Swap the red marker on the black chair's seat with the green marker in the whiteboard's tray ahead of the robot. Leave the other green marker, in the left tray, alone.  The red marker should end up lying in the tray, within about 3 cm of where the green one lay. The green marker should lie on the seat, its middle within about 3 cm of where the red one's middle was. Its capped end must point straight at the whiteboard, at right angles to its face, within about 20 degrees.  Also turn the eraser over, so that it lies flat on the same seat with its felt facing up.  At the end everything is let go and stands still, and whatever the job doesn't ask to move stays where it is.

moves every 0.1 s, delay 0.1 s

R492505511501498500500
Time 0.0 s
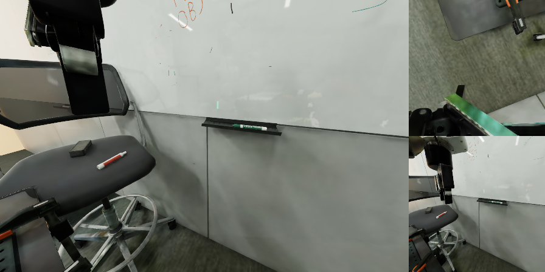C523 R471511283500598482437514577089e380405228

R484509521501497500500
R477513531502495500500
R473516537503495500500
R472517539503495500500
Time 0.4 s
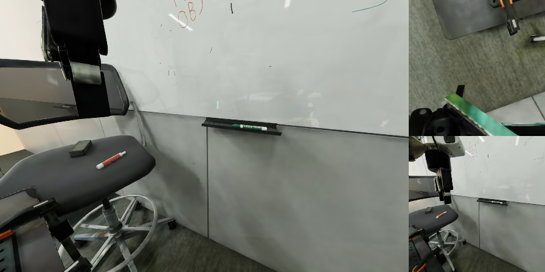C523 R467513288500598483434513574089e380405228

R472517539503496500500
R473517539503496500500
R473517539503496501500
R473517539503496501500
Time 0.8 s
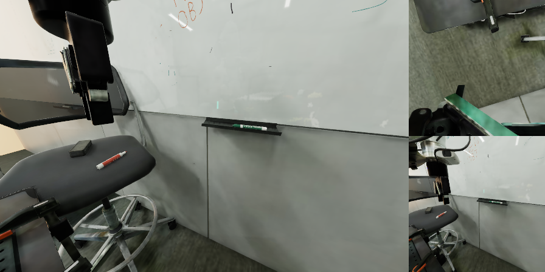C523 R459518299501599485430512570089e383404229

R473518539503496501500
R473518539503496500500
R473518538503496500500
R472518538503496501500
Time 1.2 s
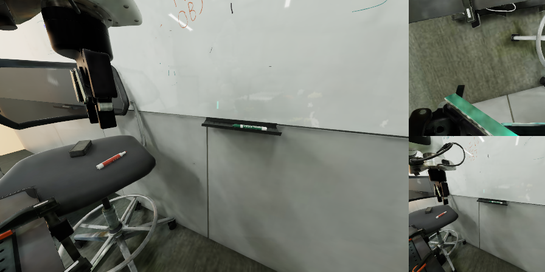C523 R451522309502599487426510566089e386403233

R472517538503496501500
R472517539503496501500
R473517540503496501500
R473516541503496501500
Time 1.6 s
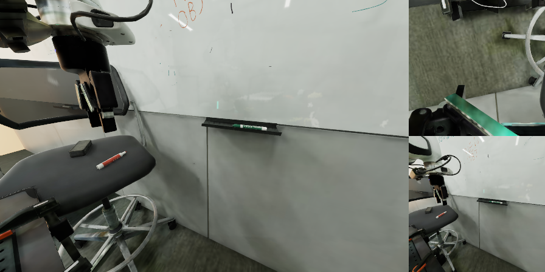C523 R443527319502599489422508562089e390401237

R473515542503496501500
R473515543503496501500
R473515543503497502500
R473516543503497502500
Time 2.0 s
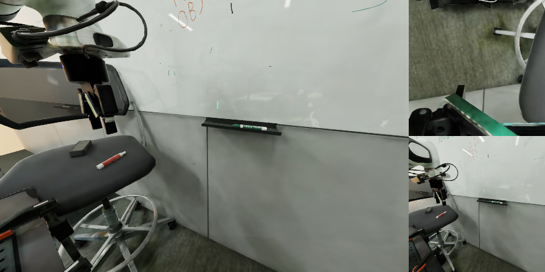C523 R435532329503600492418507557089e394401244

R473516544502496502500
R472517544502496502500
R471517544502496502500
R471517544503496502500
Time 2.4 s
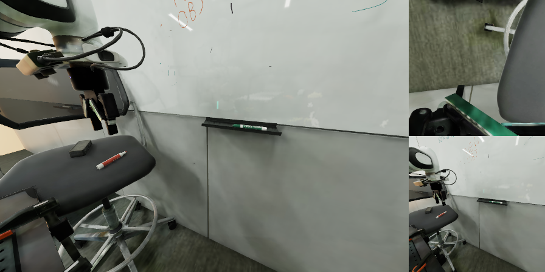C523 R428536340502600494415505552089e397401253

R472517544503496501500
R473517543502496501500
R473517543502496501500
R482512533502497500500
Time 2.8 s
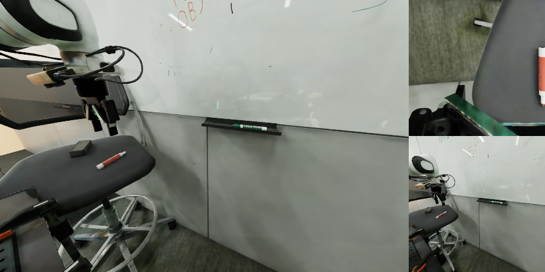C523 R419541351501600496412502548089e401402262

R484512531502498500500
R486510529502498500500
R485509528502498500500
R488507523
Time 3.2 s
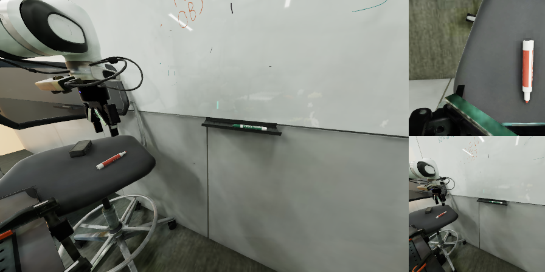C523 R414544358500600498411501545089e404404269

R490506520501499500500
R492505518501499500500
R492504518
R492504517502499499500
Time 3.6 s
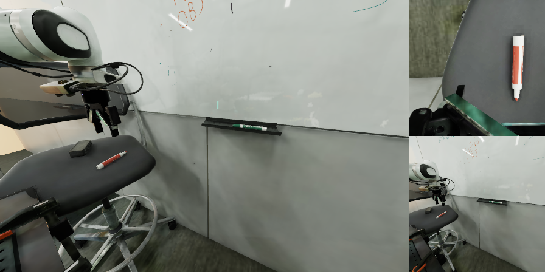C523 R411546362499600498410500543089e405405273

R493504516
R493504515
R493503514501499499500
R494503514
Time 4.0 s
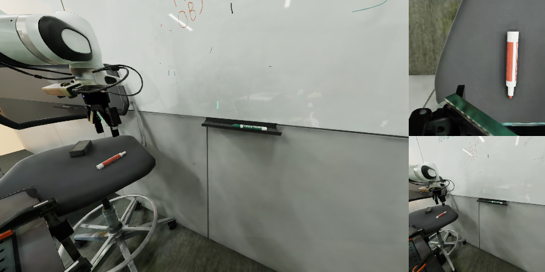C523 R409547365500600499409500542089e406406276

R495502511
R497501509
R498500507
R499499506
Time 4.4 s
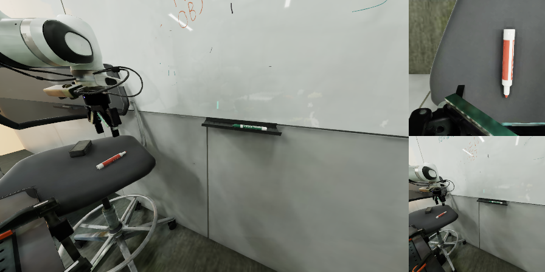C523 R408548367500600499409500541089e406407278

R499499506
R499499506
R499499505
R499500504
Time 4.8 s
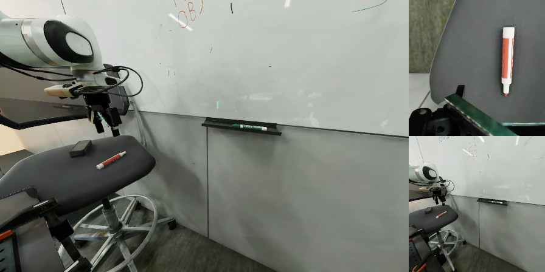C523 R408548368500600499409501541089e406407278

R500500502
hold
hold
hold
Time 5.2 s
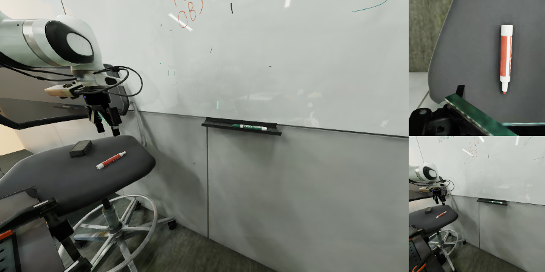C523 R408548368500600499409501541089e407407279

hold
R497513500501500500460
R494526501502500499460
R491539501503500499460
R489547500503500499468
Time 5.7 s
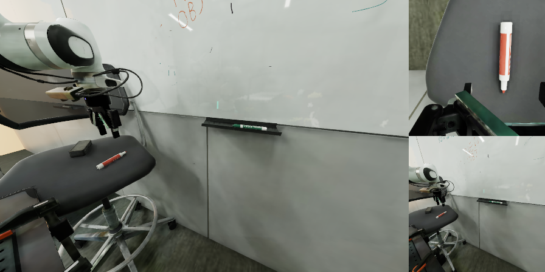C523 R407551370501600501409501541071e407408281

R489548499502500500479
R491543499502500500489
R494533500
R497526500
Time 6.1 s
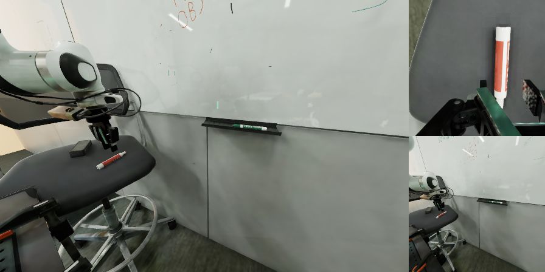C523 R403564370502600504409500541044e410413290

R500520501
R501516502
R502513502
R502510502
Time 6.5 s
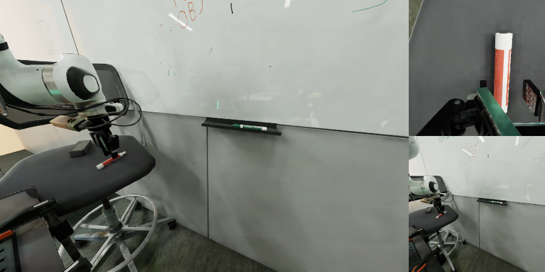C523 R402571369502600504409500541044e410417295

R502509502
R502509502
R502509501
R502510501
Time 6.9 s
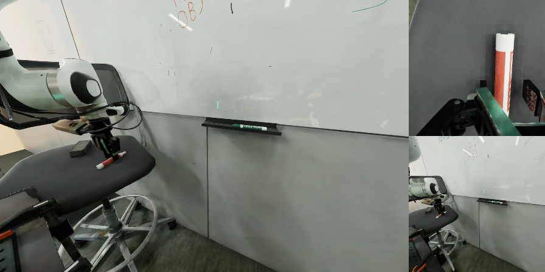C523 R402574370502600504409500541044e411419297

R502508501
R502505501
R502502501
R502501501
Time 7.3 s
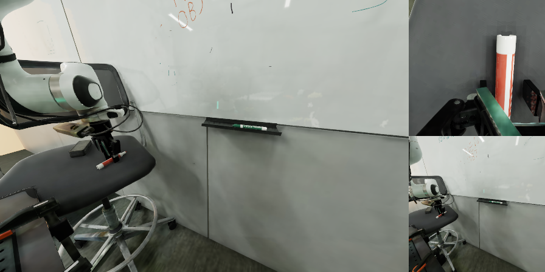C523 R402575370502600504409500541044e411420298

R503501501
R502501501
R502501500
R502501500
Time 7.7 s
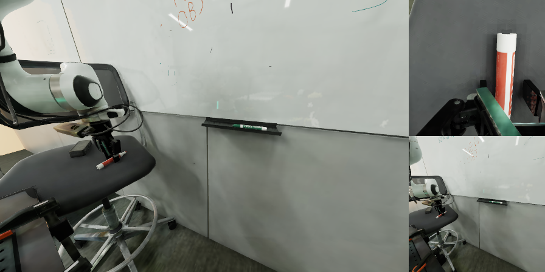C523 R402575370502600505409500541044e410420299

R501501499
hold
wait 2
R501501499500500499460
R501501499500500499460
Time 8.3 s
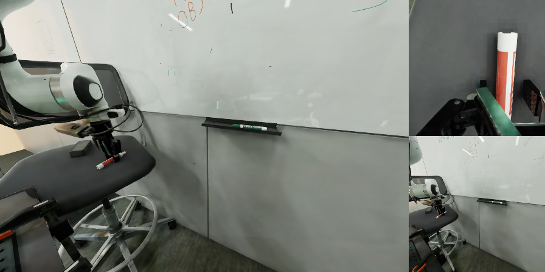C523 R403575370502600505409500541043e410420299

R500502498500500500460
R500503497499500500470
R499504496499500500480
R499504495499500500482
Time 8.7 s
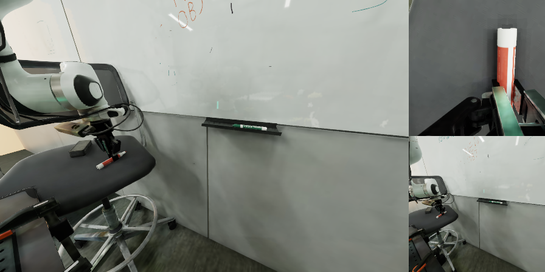C523 R403575371503600506409500541018e410420299

R499503495499500500482
R499503495499500500482
R499503495
R499503495
R499503496
R499503496
R498490496
R498477496
R489472496
R480468496
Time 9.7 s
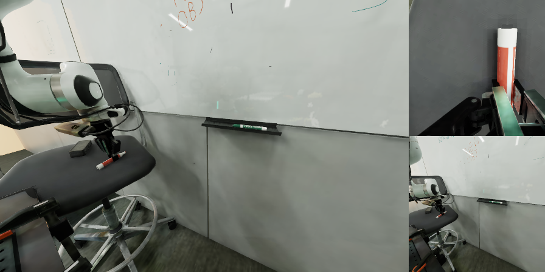C523 R403575371503600505409500541018e410419298

R468470497499501501490
R463474497
R469478497
R472485497
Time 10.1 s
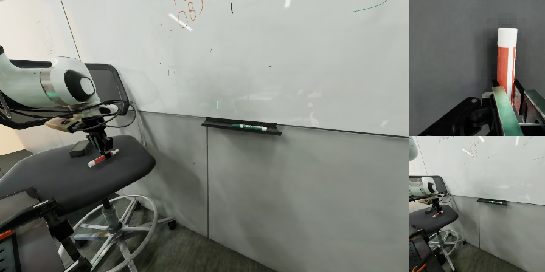C523 R395572371502600504409500541018e408418297

R477489498
R482490499500502499490
R487495500
R493498501
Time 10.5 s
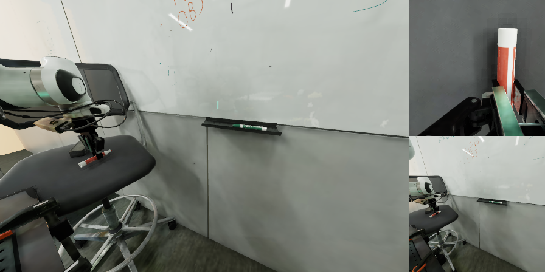C523 R387572370501600504409500542018e405418297

R497501502
R498501504
R498499507
R497498509
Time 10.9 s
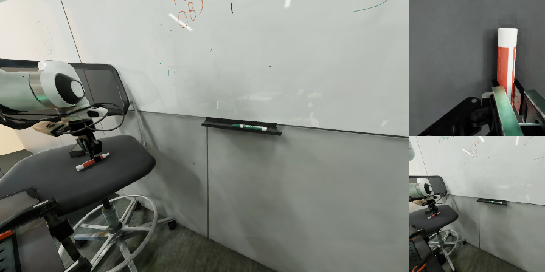C523 R387575368502600502410501543018e404419299

R497499510
R497500510
R497500510
R497499510
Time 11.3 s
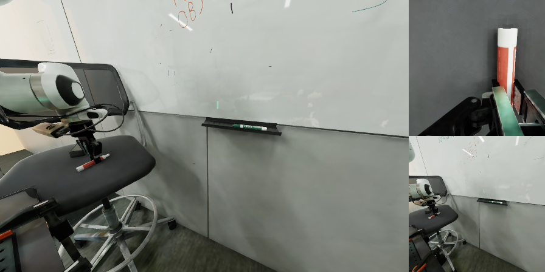C523 R387575368503600502410502543018e403420299

R497499510
R497499510
R497499510
R497499510
R497499510
R497499510
R497499510
R497499510
R497499510
R497499510
R497499510
R497499510502500501528
R497499510502500501528
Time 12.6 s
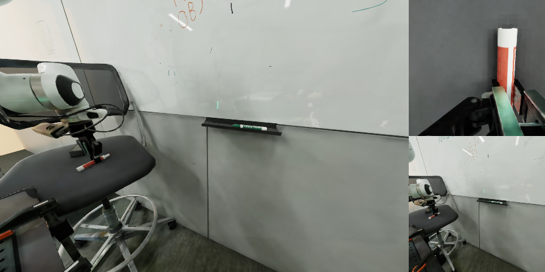C523 R387576368503600502410502543018e403420299

R497499510502500501528
R496500509502500501519
R494499509502500502509
R495498507
